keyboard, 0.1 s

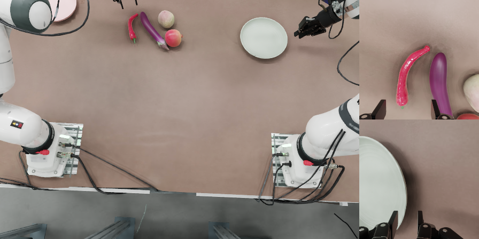R 551 985 679, -46 89 0, 88 46 -6, 30. L -222 935 796, 8 95 -29, 94 3 33, 62. Camera 1064, 0 96 27, 100 -1 0

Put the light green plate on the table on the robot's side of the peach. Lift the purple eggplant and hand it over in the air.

L> d6 f8 w2 q1 x1
